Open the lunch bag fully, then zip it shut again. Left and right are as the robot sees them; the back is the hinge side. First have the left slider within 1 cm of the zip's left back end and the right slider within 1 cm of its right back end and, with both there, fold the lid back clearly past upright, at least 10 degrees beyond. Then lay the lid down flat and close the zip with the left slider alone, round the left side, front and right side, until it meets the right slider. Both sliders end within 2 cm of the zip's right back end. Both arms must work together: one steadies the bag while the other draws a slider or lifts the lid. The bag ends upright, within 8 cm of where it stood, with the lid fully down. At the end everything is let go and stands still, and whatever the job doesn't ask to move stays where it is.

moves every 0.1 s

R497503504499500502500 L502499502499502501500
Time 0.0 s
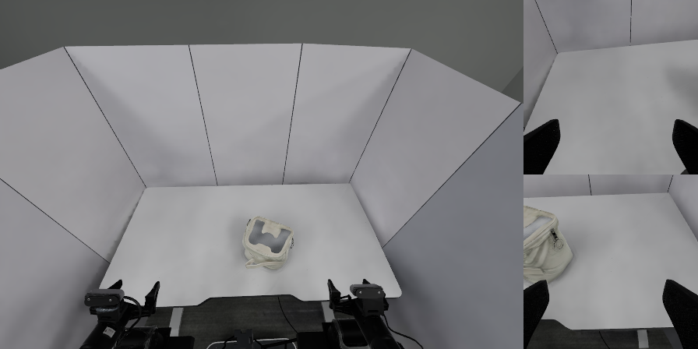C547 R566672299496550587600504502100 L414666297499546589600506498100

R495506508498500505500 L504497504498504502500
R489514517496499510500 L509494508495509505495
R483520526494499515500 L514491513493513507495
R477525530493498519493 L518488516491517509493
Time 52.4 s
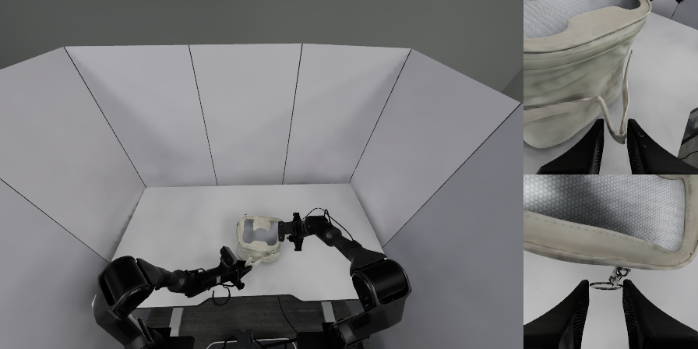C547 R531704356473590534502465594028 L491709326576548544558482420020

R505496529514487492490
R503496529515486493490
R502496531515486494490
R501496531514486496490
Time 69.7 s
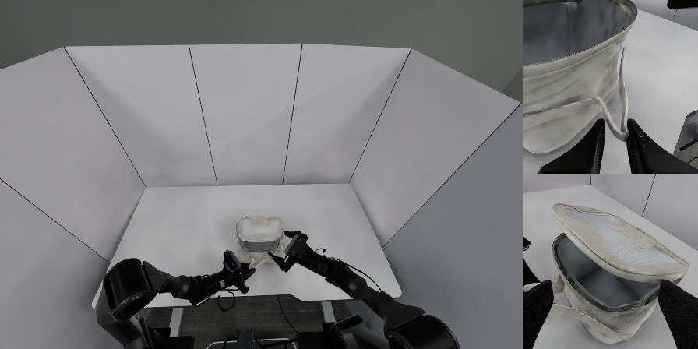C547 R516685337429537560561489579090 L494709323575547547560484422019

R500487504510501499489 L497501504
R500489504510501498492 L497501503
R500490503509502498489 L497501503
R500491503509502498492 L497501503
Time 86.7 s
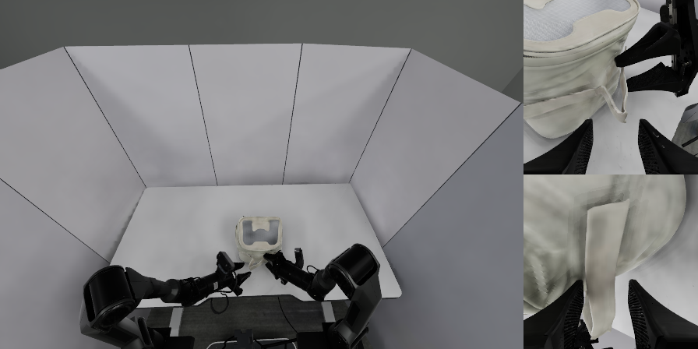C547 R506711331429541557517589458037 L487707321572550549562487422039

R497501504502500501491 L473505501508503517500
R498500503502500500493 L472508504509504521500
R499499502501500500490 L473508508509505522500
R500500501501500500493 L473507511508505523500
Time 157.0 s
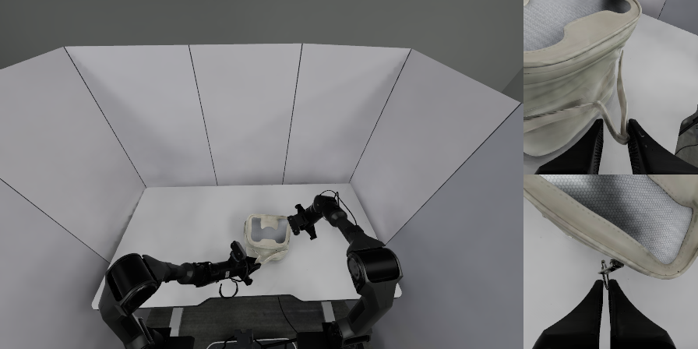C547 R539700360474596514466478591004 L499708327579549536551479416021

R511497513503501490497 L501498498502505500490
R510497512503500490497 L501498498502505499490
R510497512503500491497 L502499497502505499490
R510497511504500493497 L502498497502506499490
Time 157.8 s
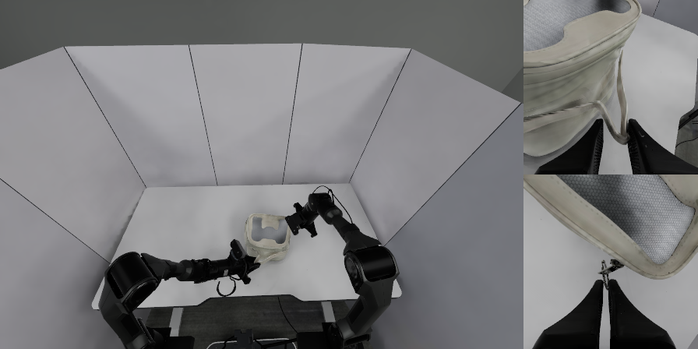C547 R541699361484598514460480589004 L499708328581549532547479414021

R510498511504501498497 L503498496502506499490
R511498511504500498497 L504498495502506499490
R511498512504500498497 L504498495502507499490
R511498512505500497497 L504498495502507499490
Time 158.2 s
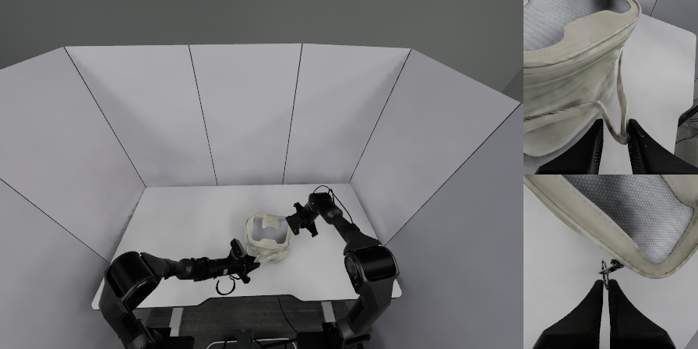C547 R542699362485598515458480589004 L499708328582549531545479413021

R511498512505500497497 L504498495502507499490
R511498512505500498497 L504498494502507499490
R511498512505500498497 L504498494502507499490
R510498512505501498497 L504498494502507499490
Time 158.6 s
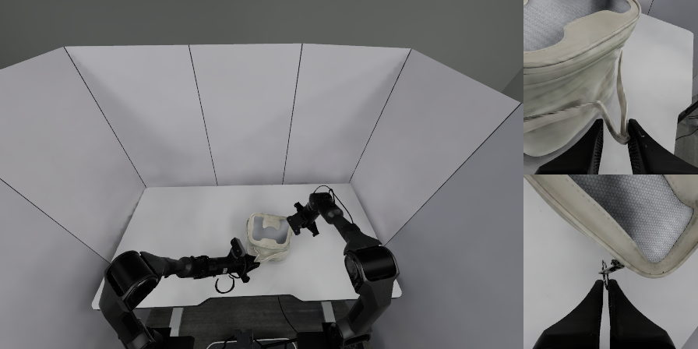C547 R542698362485598515456480588004 L499708328582549529543479412021

R510498513506501498497 L504498493502507498490
R510498513506501498497 L504498493502507498490
R510498513506501498497 L505499493502507498490
R511498513506501498497 L505498492502508499490
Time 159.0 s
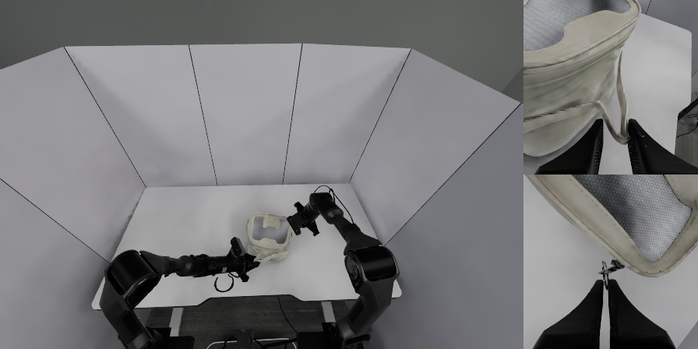C547 R543698363486598516455479587004 L498708329583549527542479411021

R510498513506501498497 L505498492502508499490
R510498513506501499497 L505498492502508498490
R510498512505502499497 L505499491502508498490
R510498512505502499497 L505499491502508498490
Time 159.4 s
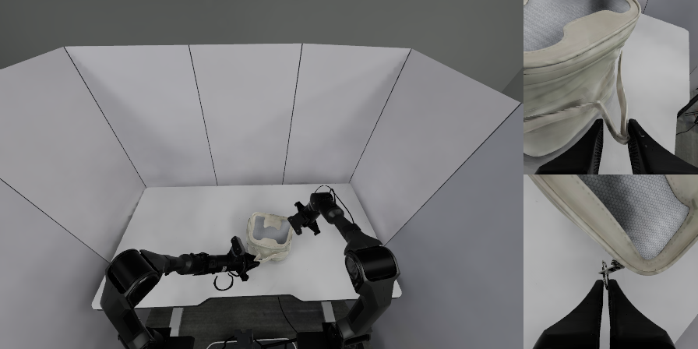C547 R543698364486598517453478586004 L498708329583549525540479411021

R510498512505502499497 L505498491502508498490
R510498512506502499497 L505498490502508498490
R509498512506502499497 L505498490502508498490
R508498512505503499497 L505498490502508498490
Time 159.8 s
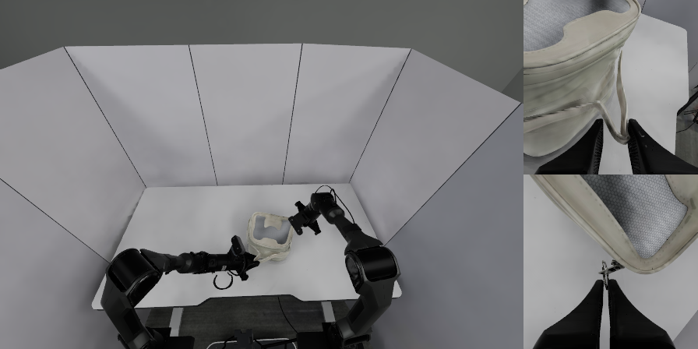C547 R544698364486597518452477585004 L498708329584549524538479410021

R508498511505503499497 L505498490502507498490
R508498511505503499497 L505498489502507498490
R508498511505503499497 L505498489502507498490
R508499510505503499497 L505498489502507498490
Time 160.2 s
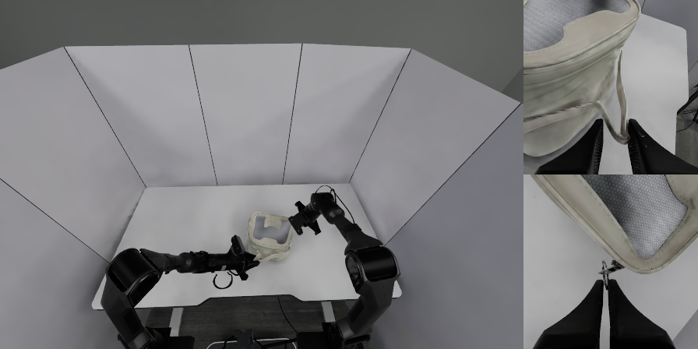C547 R544698364486597518452477585004 L498708329584549524538479410021

R508498510505503499497 L505498489502507498490
R508498510504503499497 L505498489502507498490
R508499510504503499497 L505498489502507498490
R508498510504503499497 L505498490502506498490
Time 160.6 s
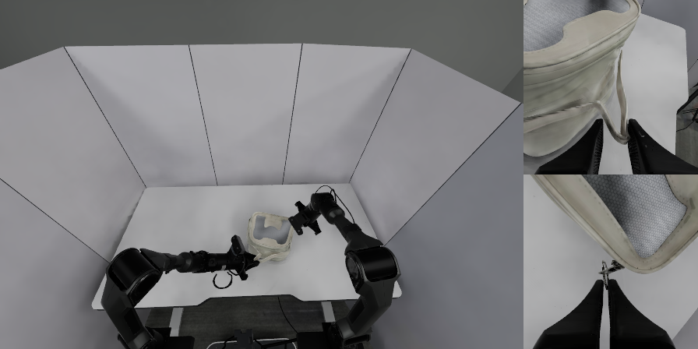C547 R544698364486597519452477584004 L498708329584549523537479410021

R508498510504504499497 L505498490502506498490
R508498510504504499497 L505498490502506498490
R508498510504504499497 L505498490502506498490
R508498510504504499497 L505498489502506498490
R508498510504504500497 L505498490502506498490
R508498511504504499497 L505498490502506498490
R507498511504503499497 L505498490502506498490
R507498512504503499497 L505497490502507498490
R507498513504503499497 L505497489502508498490
R507498514504502498497 L505498489502508498490
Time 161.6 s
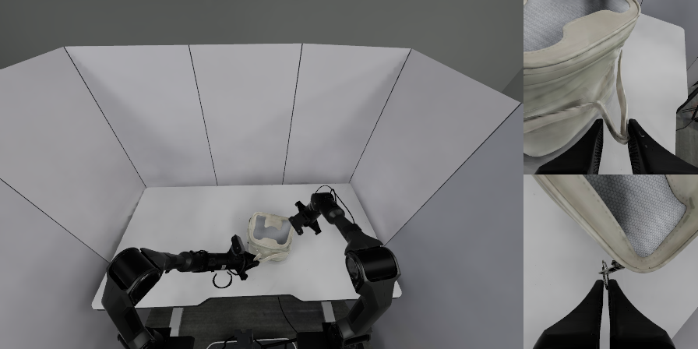C547 R544698364487597519451477584004 L498708330584549522536480409021

R506498514503502498497 L505498489502508498490
R505499514503503499497 L505497489502508498490
R504499515503503499497 L505497489501509498490
R504499515504503499497 L505497489501509498490
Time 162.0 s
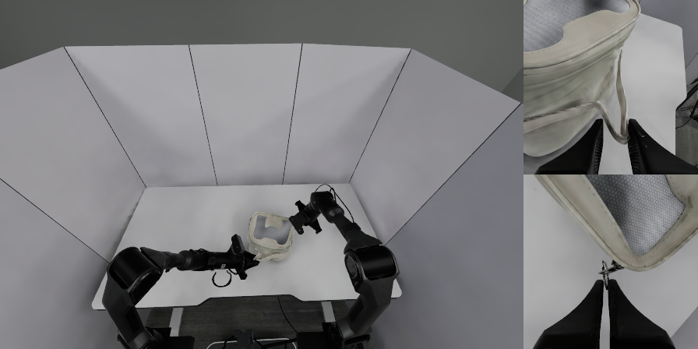C547 R545698365488598518449478583004 L498708330585549521534479408021

R503499515504503499497 L506498488502509498490
R503499514504503499497 L506498487502509498490
R502499514504503500497 L506498487502509498490
R502499514504503500497 L506497487502509498490
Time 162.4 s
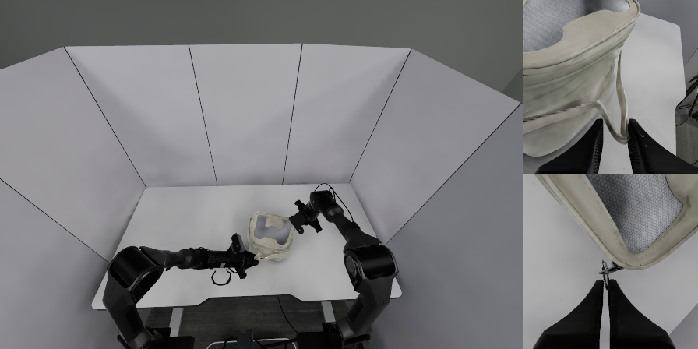C547 R545698366489598519447478582004 L498708330585550519533480408021

R502499514504503500497 L506497486502510498490
R502499514504503500497 L507498486501510498490
R502499514503504500497 L507498486501510497490
R502499514503504500497 L507498485501510497490
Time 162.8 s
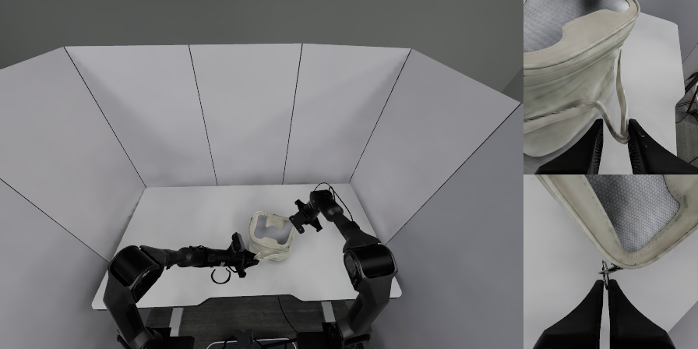C547 R546698367490598519446479581004 L498708331585550517530480407021

R501500513503504501497 L507497485501509497490
R501500513504504501497 L507497484501509497490
R501500512504505501497 L507497484501508497490
R501500512504505501497 L507497484501508497490
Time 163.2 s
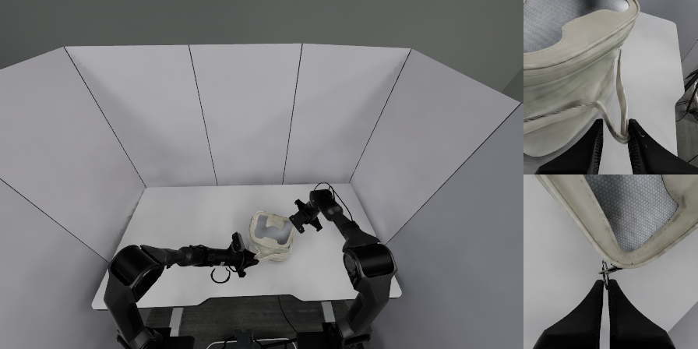C547 R546698367490598519445479581004 L498708331585550516529480406021

R501500512504505502497 L507497484501508497490
R501500512504505502497 L507497484501508497490
R501500512504505501497 L507497484501508497490
R501500512504505501497 L507497484501508497490
R501500512504505502497 L507497484501508497490
R501500512504505502497 L507497484501507497490
R501500512504505501497 L507497484501507497490
R501500512504505501497 L507497484501508497490
R501500512504505502497 L507497484501508497490
R501500512504505502497 L507497485501507497490
R500500513504505501497 L507497484501507497490
R500500514504505501497 L507497484501507497490
R499500515504505502497 L507497484501508497490
R499500517504506502497 L507497484501508497490
R499500517504506502497 L507497484501507497490
R498500518503507502497 L507497485501507497490
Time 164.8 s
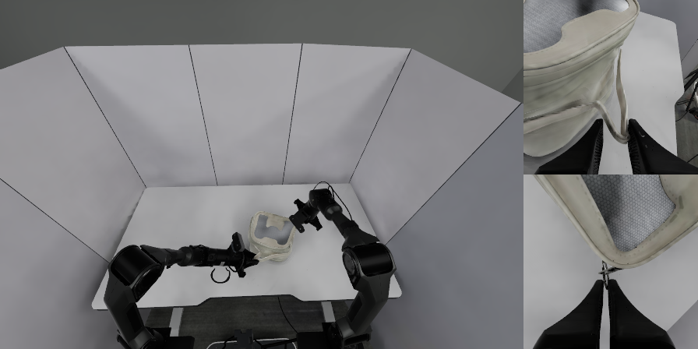C547 R545698367491598518443480580004 L498708331585550516529480406021

R498500518504507502497 L507497484501507497490
R498500518504508502497 L507497484501508497490
R499500518505508503497 L507497484501508497490
R499500518505508503497 L507497484501507497490
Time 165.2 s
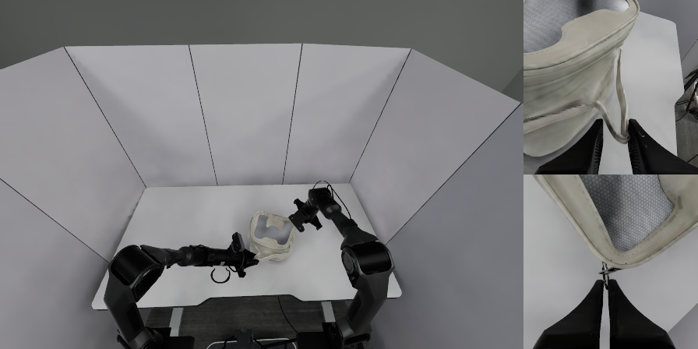C547 R545698368491598517443481580004 L498708331585550516529480406021

R499500518505508503497 L507497485501507497490
R499500518505508503497 L507497484501507497490
R499500518505508503497 L507497484501507497490
R499500518505508503497 L507497484501508497490
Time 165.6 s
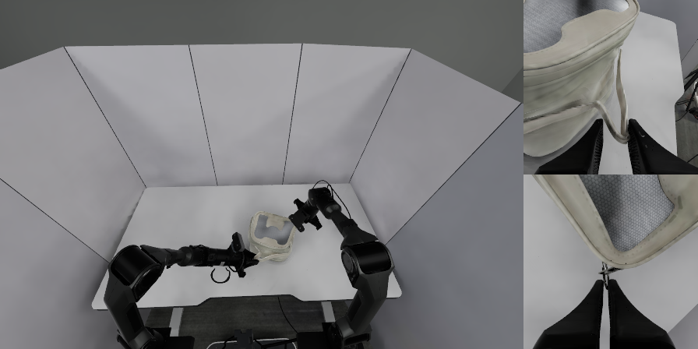C547 R545698368491598517443481580004 L498708331585550516529480406021

R499500518506508503497 L507497484501508497490
R499500517506508503497 L507497485501507497490
R499500518506508503497 L507497485501507497490
R499500518506508503497 L507497484501507497490
R499500518506508503497 L507497484501507497490
R499499518506508503497 L507497484501507497490
R499500518506508503497 L507497484501508497490
R499500516505507502497 L506497486501507497490
R499500515505507502497 L506497487501506497490
R500500512504506502497 L505498489500505498490
R501500509502504501497 L503499492500504499490
R501501507502503501514 L502499494500503499490
R501501505501502500500 L502500496500502500490
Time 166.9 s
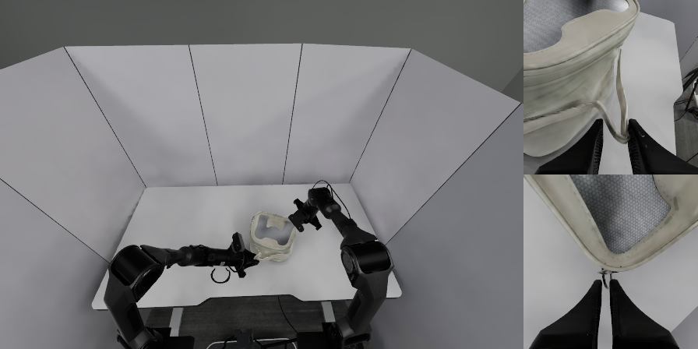C547 R545698368491598516444482581011 L499708329586550514527480406021

R502500505501502500510 L501500496
R503497505 L497500505
R505494505502500500512 L497500506499497500506
R506491506502500500512 L497500506499497500500
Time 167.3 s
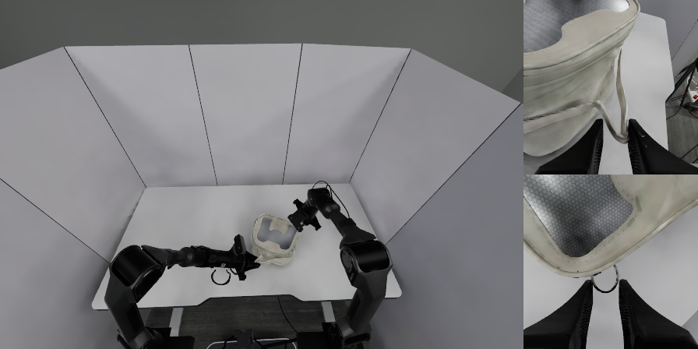C547 R545699368491598515445482581024 L500708327586550511523481405021

R511485507502500500512 L497500507499496500514
R515479508502500500507 L496500510499495500511
R519478506501504503507 L491499513499493500516
R522480502500508505500 L484500520497489501510
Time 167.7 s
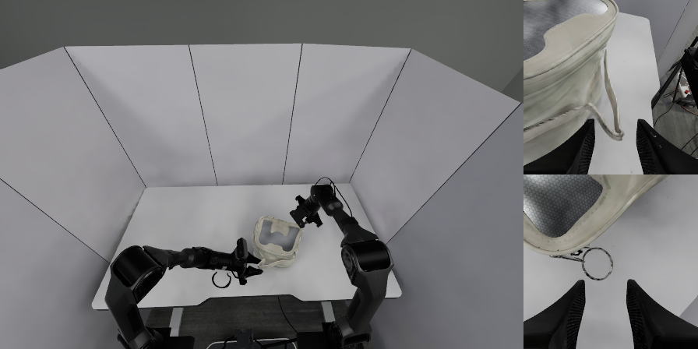C547 R547696370489598517448480583036 L502707323588548505515483403038

R520484499500512509500 L474496521497488502508
R518486498501515511500 L466491522497487502500
R517487498501518512505 L458485518496483502500
R516489497501519513505 L455482514495480502500
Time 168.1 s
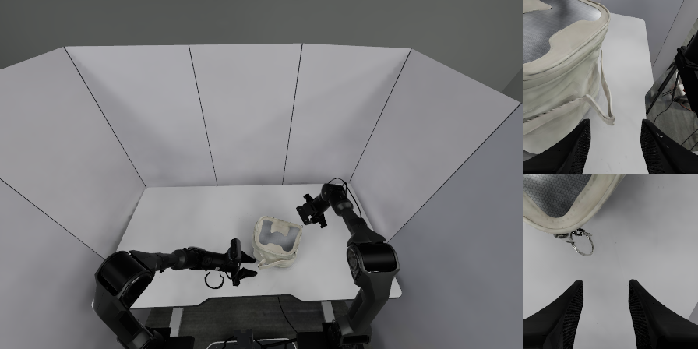C547 R551694369479596517465477591040 L495702320588548506515484402043

R513490498502514509500 L464488515495481502500
R512489500503512507500 L468490514495480502505
R512489501503510506500 L469491514496478502505
R512489501503510506500 L468492514496477502500
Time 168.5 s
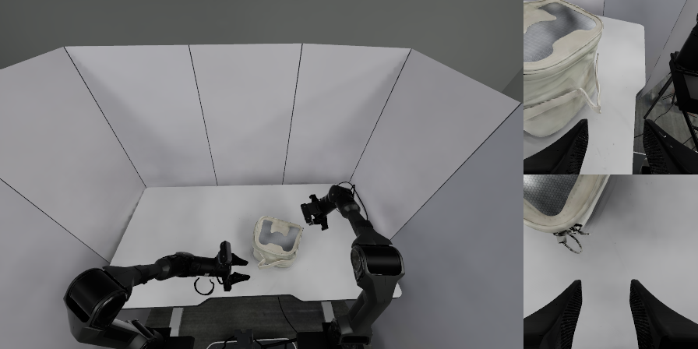C547 R553694369472594519480475595041 L489696315588547510519484403048

R512490500503509505500 L470494517496477503500
R510490501503506503500 L476498522495479502500
R511490500503508504506 L477499523495479502500
R512490500503509505506 L478499522495480502500
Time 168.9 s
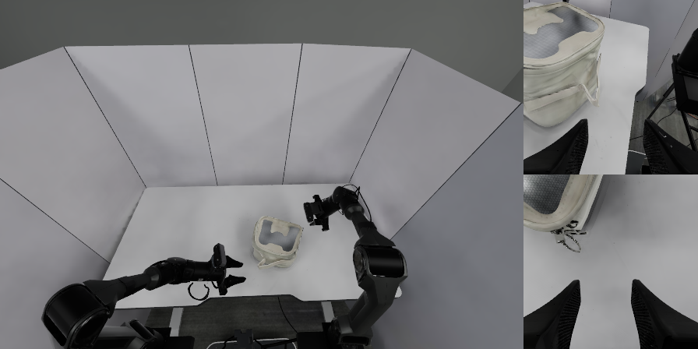C547 R554694368469593521489475596045 L486694313587547515525485404048

R513490500503511506500 L478499522495480502500
R512490501503510505500 L479500522495481502500
R513489501503512507500 L481502522495482502500
R514489500502514508500 L483504523495484502500
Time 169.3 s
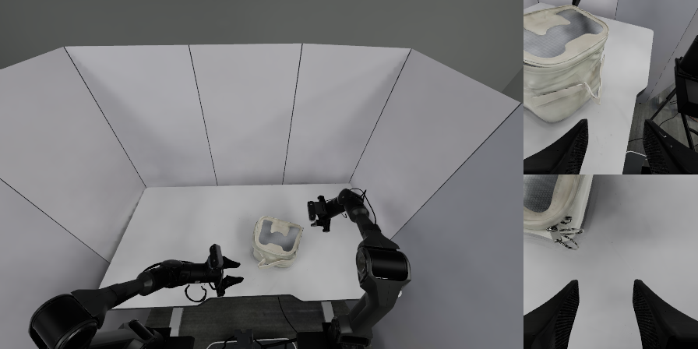C547 R556694368464590524503475597046 L484692313586547518529484406048

R513490500502511506500 L484505524495484502500
R511490500503509505500 L485505524496485502500
R510490500503507504500 L485505524496485502500
R509490501503505502500 L485505524496484501500
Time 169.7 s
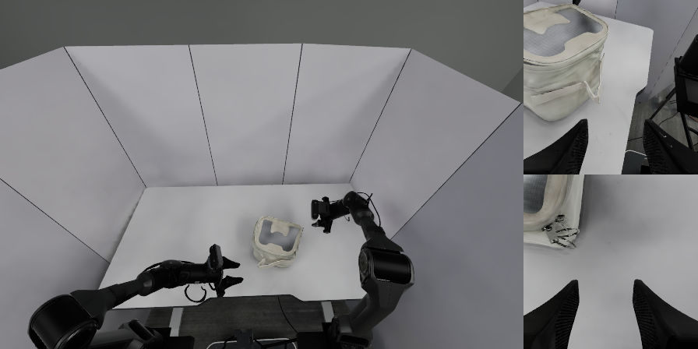C547 R557694368460588527514477596046 L484692312586548518529484406048

R508490501503503500500 L485505525496484501500
R508491501503502499500 L486504525496484501500
R508491501503501499500 L486503525496484501500
R508491500503501498500 L486503526496484501500
R508491500503501498500 L486503526496484501500
R507491500503501498500 L486503525496484501500
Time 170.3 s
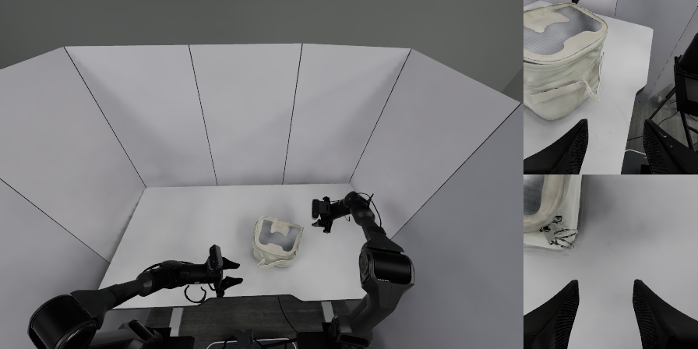C547 R558693368459587527516477596046 L484693312586548518529484406048

R508492500503501498500 L486503526496484501500
R508492500503501498500 L486504526496484501500
R507492500503500498500 L486504526496484501500
R507491500503500498500 L486504526496484501500
R507491500503500498500 L486503525495484501500
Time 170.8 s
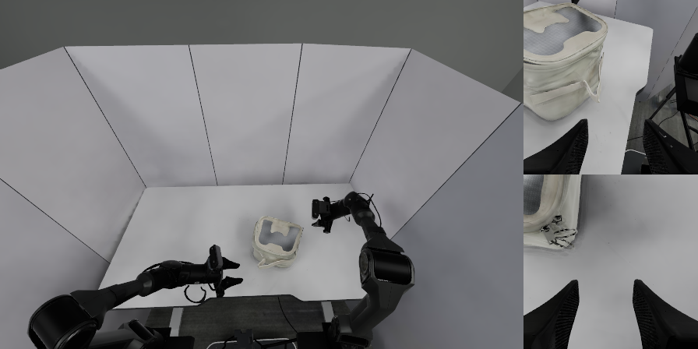C547 R558693368460587528516477596046 L484692312586548518528484405048

R507491500503500498500 L486504525495484501500
R500500500500500500500 L500500500500500500500
hold
L498500505499497500500
L493501517497490500500
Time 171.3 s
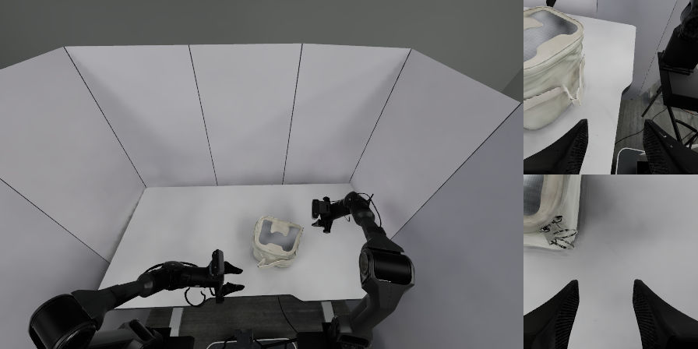C547 R558693368460587528517477596046 L486692307588547510518487403048

L492502522496487501500
L492502523496487501500
L491502523496487501500
L491502524497487501500
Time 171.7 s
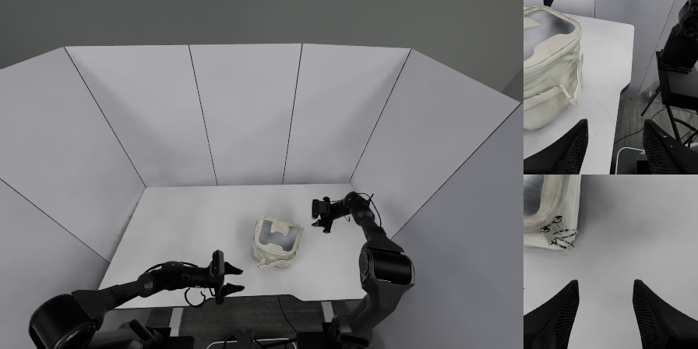C547 R558693368460587528517477596046 L486692306588547509517487402048

L491501524497486500500
L492501524496486500500
L491501524496486500500
L491501524496486500500
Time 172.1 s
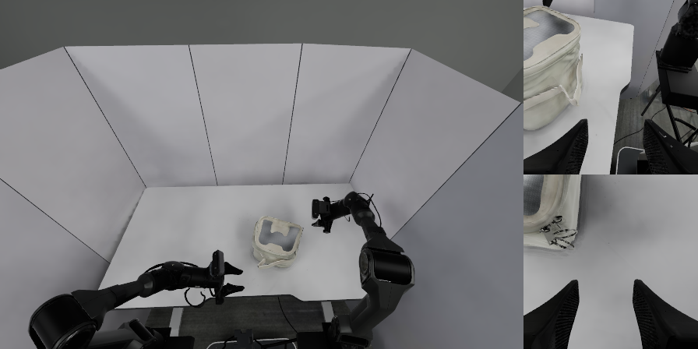C547 R558693368460587528517477596046 L486692306588547509517488402048

L491501525496486500500
L491501525496486500500
L491501525496486500500
L491502525496485501500
L491502525496485501500
